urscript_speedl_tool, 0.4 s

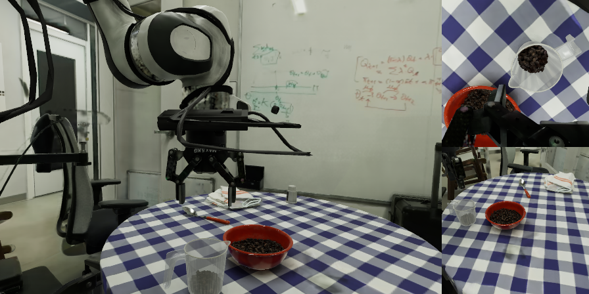R -26 152 476, 0 100 -1, -99 0 11, 88. Camera 323, 0 9 100, 100 -2 0

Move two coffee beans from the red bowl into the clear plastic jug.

speedl(in_tool([-0.001, -0.001, 0.000, 0.00, 0.00, 0.00]), a=5)
rq_move(1)
